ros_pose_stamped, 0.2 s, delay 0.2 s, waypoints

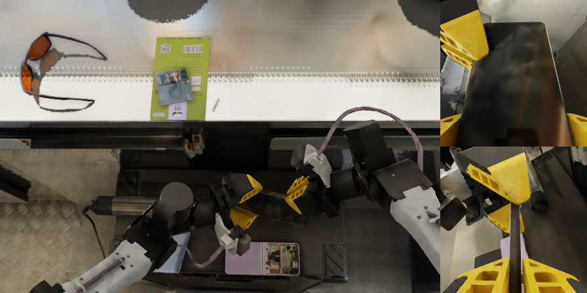R 245 -61 195, -11 86 -51, 86 -18 -48, 8. L 244 13 164, 29 -92 -27, -46 11 -88, 74. Camera 32 11 1111, 33 7 -94, 2 -100 -7
right_pose: {position: {x: 0.2448, y: -0.0611, z: 0.1952}, orientation: {x: -0.739, y: -0.454, z: -0.205, w: 0.453}}
right_gripper: {position: 0.0083}
left_pose: {position: {x: 0.2435, y: 0.0133, z: 0.1642}, orientation: {x: 0.282, y: -0.746, z: 0.603, w: 0.036}}
left_gripper: {position: 0.0744}

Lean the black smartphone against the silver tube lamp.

right_pose: {position: {x: 0.2457, y: -0.0615, z: 0.1949}, orientation: {x: -0.741, y: -0.453, z: -0.205, w: 0.452}}
right_gripper: {position: 0.0000}
left_pose: {position: {x: 0.2431, y: 0.0126, z: 0.1642}, orientation: {x: 0.281, y: -0.746, z: 0.603, w: 0.036}}
left_gripper: {position: 0.0939}
